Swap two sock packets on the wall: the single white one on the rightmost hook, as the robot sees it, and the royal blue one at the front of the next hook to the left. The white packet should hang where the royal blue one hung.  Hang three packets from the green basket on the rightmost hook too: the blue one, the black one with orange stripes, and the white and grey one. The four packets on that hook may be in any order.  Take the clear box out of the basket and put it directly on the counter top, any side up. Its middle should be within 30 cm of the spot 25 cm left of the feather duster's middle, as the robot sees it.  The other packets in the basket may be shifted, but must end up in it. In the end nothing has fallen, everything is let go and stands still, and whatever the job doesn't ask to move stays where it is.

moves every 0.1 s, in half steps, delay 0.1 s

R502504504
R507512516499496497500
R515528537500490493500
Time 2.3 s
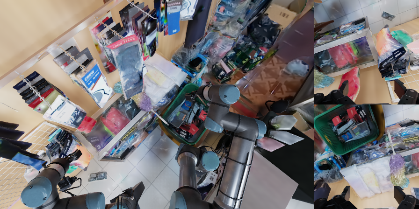C569 R548708348476587543412499452087 L389711260479589541412501453087

R524550561500482488500
R533574585500474484500
R541600607501466479500
R549628623498458476500
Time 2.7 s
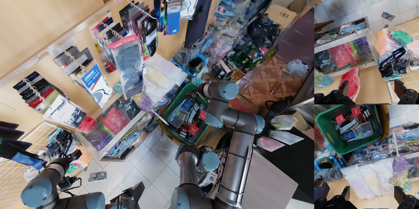C569 R551713354477588542415503447087 L389711260479589541412501453087

R554658635498450473500
R557688642497444470500
R557716642498436468500
R543674606498450476500
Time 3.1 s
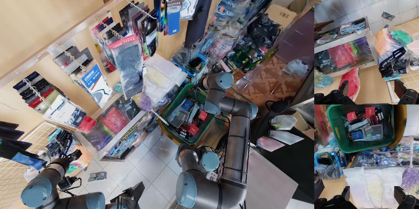C569 R557731370479591537428511431087 L389711260479589541412501453087

R540696599498446473500
R538718588496442472500
R538756584495432469500
R528710562497444475500
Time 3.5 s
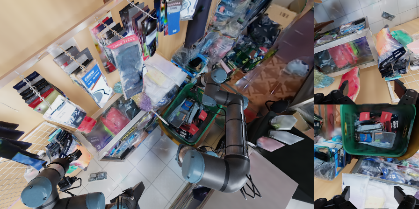C569 R563755383482593531448518417087 L389711260479589541412501453087

R527732549495438474500
R521750531495434474500
R515702521496446479500
R513728506495440478500
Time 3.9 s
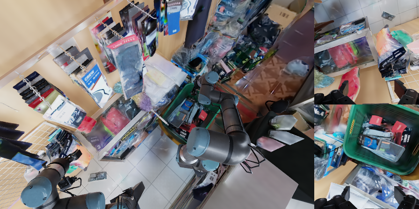C569 R566779390485595526470521407087 L389711260479589541412501453087

R510744487493434477500
R506772466491424476500
R503718464493438481500
R500722446491436480500
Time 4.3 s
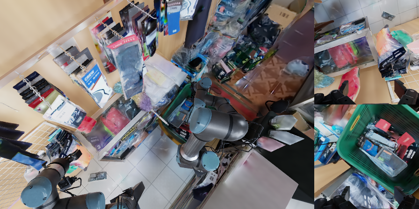C569 R568807391488597520497520402087 L389711260479589541412501453087

R497722428491434480500
R493732407489428479500
R491734387488424481500
R490722374487424483500
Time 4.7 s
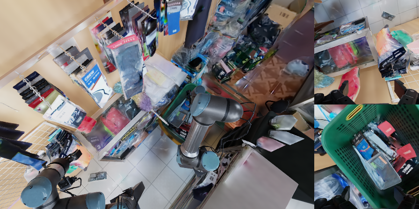C569 R568839383492599513530515406087 L389711260479589541412501453087

R488702366487426483500
R488676366488430486500
R488652369488436488500
R489626379489444491500
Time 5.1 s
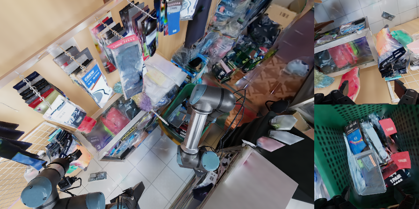C569 R566864368496600506558507419087 L389711260479589541412501453087

R492600394491454492500
R492576413491464495500
R493554438495474497500
R496534460497484498500
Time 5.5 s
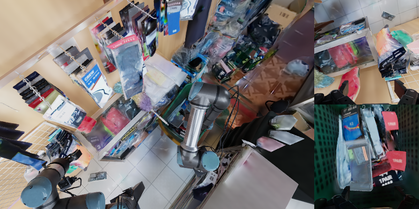C569 R565877355499600501574502433087 L389711260479589541412501453087

R498520476498490499500
R498510487
R500504493
R500502496
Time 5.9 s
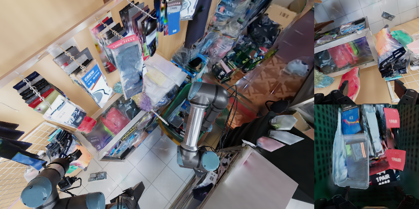C569 R565880351500600500577500437087 L389711260479589541412501453087

hold
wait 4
R504518509
R510566530
R523632551
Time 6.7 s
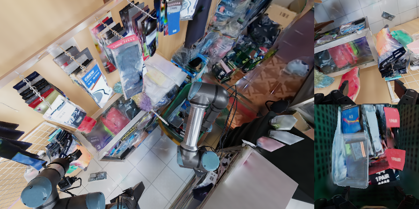C569 R565881351500600500578500437087 L389711260479589541412501453087

R532700564
R535746561
R529704545
R525698529
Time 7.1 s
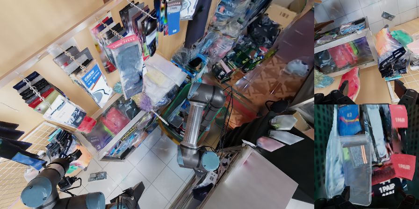C569 R568901357500600500578500437087 L389711260479589541412501453087

R517658515
R512612507
R507572504
R503538502
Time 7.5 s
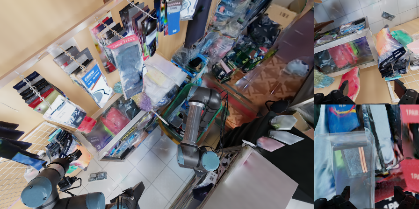C569 R570920360500600500578500437087 L389711260479589541412501453087

R502520501
R501508503
R501504503
hold
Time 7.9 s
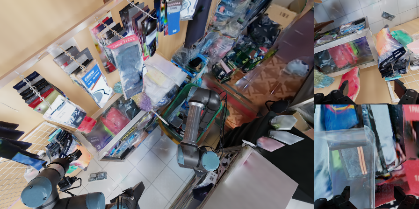C569 R571924360500600500578500437087 L389711260479589541412501453087

hold
hold
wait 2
R500498500500502500460
R500498500500502500460
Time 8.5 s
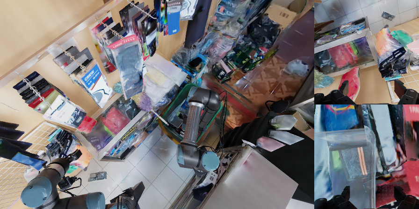C569 R571925360500600500578500437087 L389711260479589541412501453087

R500498500500502500460
hold
R500498500500500500460
R500500500500500500460
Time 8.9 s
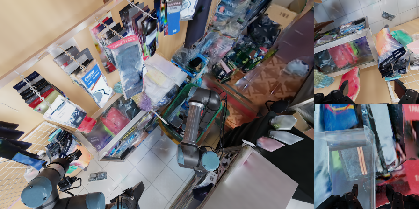C569 R571925360500600500577500436053 L389711260479589541412501453087

R500500500500500500460
R500500500500500500460
R500500500500500500463
R500500500500500500477
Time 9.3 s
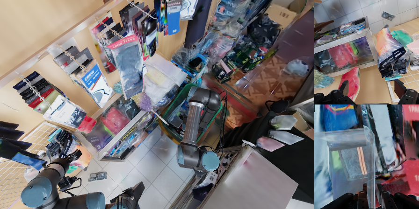C569 R571925360500600500577500436022 L389711260479589541412501453087

R500500500500500500490
R500500500500500500493
R500500500500500500495
hold
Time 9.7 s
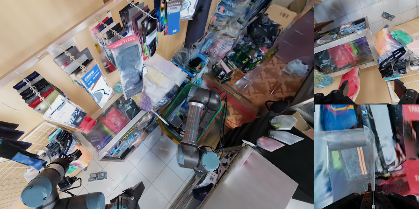C569 R571925360500600500577500436004 L389711260479589541412501453087

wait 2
R500488500
R500476500
R500466500
R500458500
R500454500
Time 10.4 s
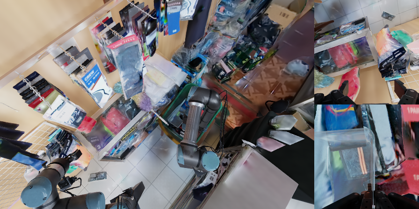C569 R571922360500600500577500436004 L389711260479589541412501453087

R500452500
R500454500
R500466500
R500478500
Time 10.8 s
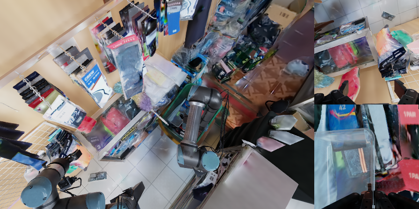C569 R571917360500600500577500436004 L389711260479589541412501453087

R500488500
R500494500
hold
hold
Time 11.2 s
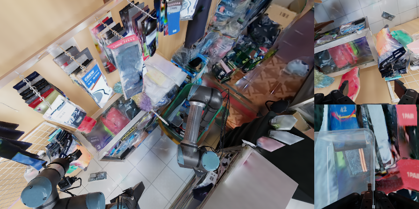C569 R571914360500600500577500436004 L389711260479589541412501453087

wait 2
R503496507
R513478522
R524450545498504499496
R540412573499508497496
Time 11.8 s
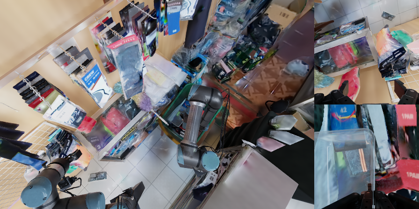C569 R571914361500600500577500436004 L389711260479589541412501453087

R557370595499512497496
R571328611499514497496
R584288616499518497496
R566326587498514499496
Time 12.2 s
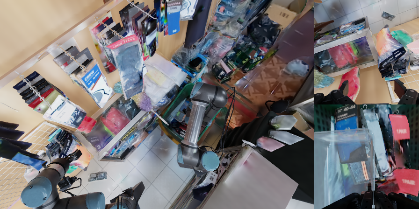C569 R577900371501600500574499433004 L389711260479589541412501453087

R572300581498516499496
R576272567497516498496
R562314549498514496496
R567280540498516496496
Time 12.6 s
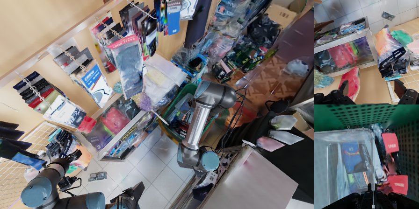C569 R585879381501600499570498429004 L389711260479589541412501453087

R565256523498518496496
R553302513499514497496
R553278497498516499496
R548264478498516499496
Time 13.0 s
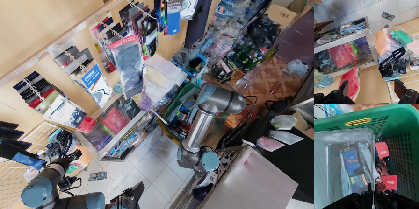C569 R594849386502600498565497424004 L389711260479589541412501453087

R546248458497518498496
R534300462498514499496
R527304448499514497496
R520320440499514497496
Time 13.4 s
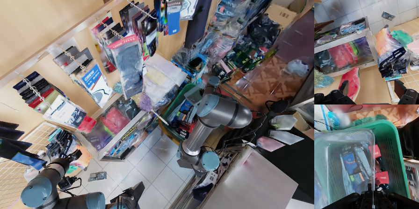C569 R599822383503600497560496420004 L389711260479589541412501453087

R514330434499512497496
R511352436498512499496
R506388448498508499496
R504426463498506499496
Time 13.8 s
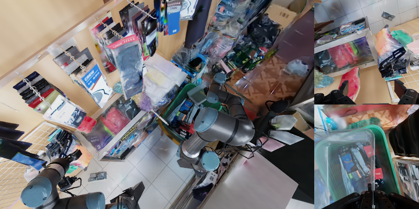C569 R601801376504600496555495417004 L389711260479589541412501453087

R502458478
R500478488
R501490494
R501496498
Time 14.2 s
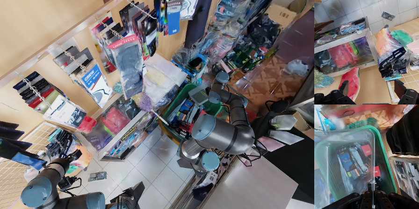C569 R602795373504600496554494416004 L389711260479589541412501453087

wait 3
R482492499500498500496
R436472489503492499496
R367442473506484501496
R288412441510474503496
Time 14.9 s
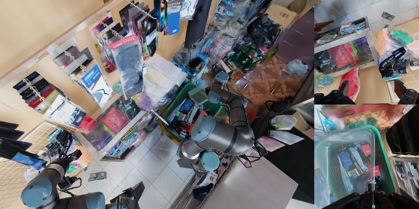C569 R599793372504600496554494416004 L389711260479589541412501453087

R312424444508478502496
R264406406510470506496
R323432421507478504496
R281418374509470508496
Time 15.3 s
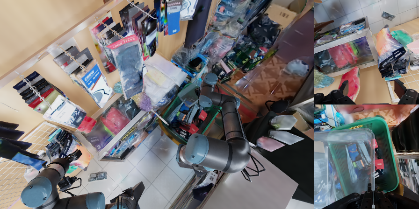C569 R576782366503600500562498422004 L389711260479589541412501453087

R333438397506478506496
R296426343509470508496
R346446372506476506496
R321438317508468510496
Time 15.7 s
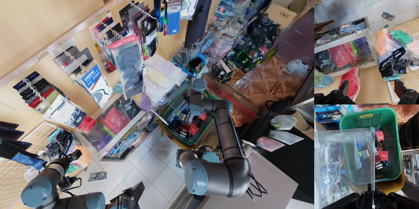C569 R553773352501600504570502429004 L389711260479589541412501453087

R368456355505476508496
R355452307505470510496
R362454276505466510496
R393466314504472509496
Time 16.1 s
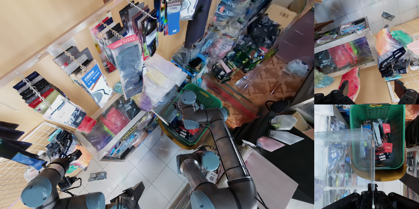C569 R534767332497600506578507438004 L389711260479589541412501453087

R408470301504470509496
R431478318504474509496
R450486348502478508496
R468492391501484505496
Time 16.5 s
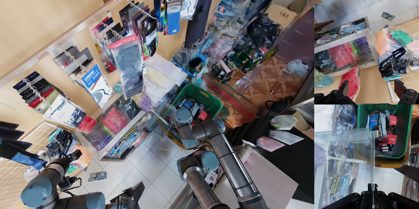C569 R523763311492599508584510447004 L389711260479589541412501453087

R482496433500490504496
R490500463
R494500482
R496502491
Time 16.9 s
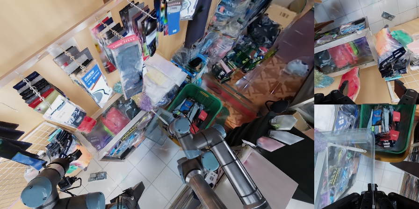C569 R519761299489599508587513452004 L389711260479589541412501453087

R499502495
hold
hold
hold
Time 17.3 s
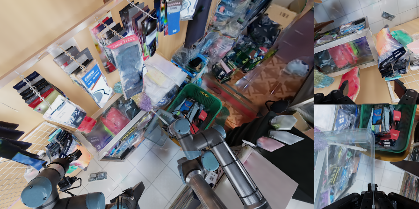C569 R519762298489599507587513453004 L389711260479589541412501453087

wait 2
R494498506
R479496520501502498496
R455494540503506499496
R423494566504508500496
R385500585503512502496
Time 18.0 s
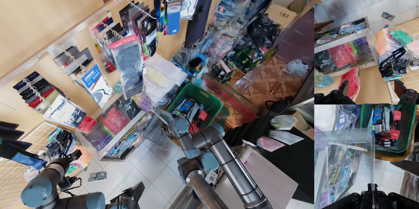C569 R516762299489599507587513452004 L389711260479589541412501453087

R347512599505514503496
R309532606504516505496
R273556604504518505496
R316552576504514505496
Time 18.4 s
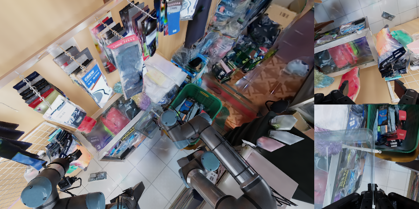C569 R500762311489599510584515448004 L389711260479589541412501453087

R296576563504514505496
R281600545504516505496
R258628529505516508496
R305608517503514507496
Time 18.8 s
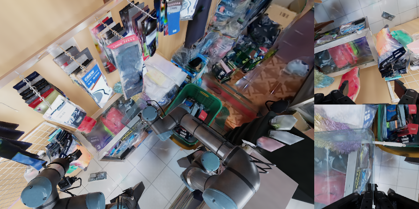C569 R475771319488599512580517443004 L389711260479589541412501453087

R304624498503514507496
R314632483502512508496
R321640471502512508496
R340632466502510508496
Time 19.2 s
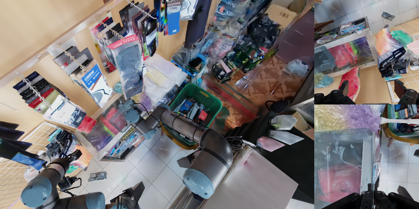C569 R451786320485598514576520438004 L389711260479589541412501453087

R379606469501508505496
R420572477502506504496
R453544485
R475522494
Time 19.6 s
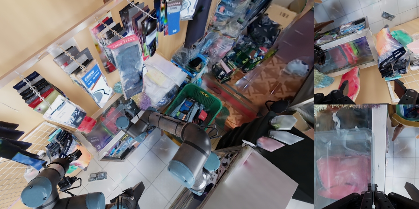C569 R435799316484598515574522436004 L389711260479589541412501453087

R488510497
R493504500
R496502500
hold
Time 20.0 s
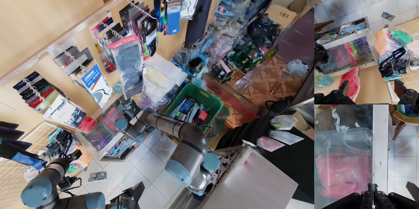C569 R433801315483597515573523436004 L389711260479589541412501453087

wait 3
R502504501
R502508501
R502512501
R502514501
R503516499
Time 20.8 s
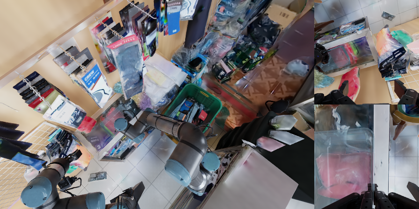C569 R432802315483597516573523436004 L389711260479589541412501453087

R503516499
R503514499
R503512499
R503512499
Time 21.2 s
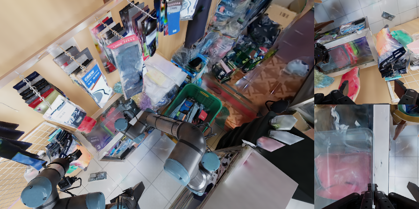C569 R432803315483597516573523436004 L389711260479589541412501453087

R503510499
R503510499
R503510499
R503510499
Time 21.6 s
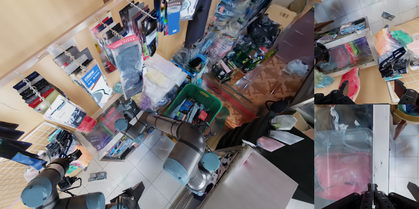C569 R432805315483597516573523436004 L389711260479589541412501453087

R503510499
R503510499
R503510499
R503510499
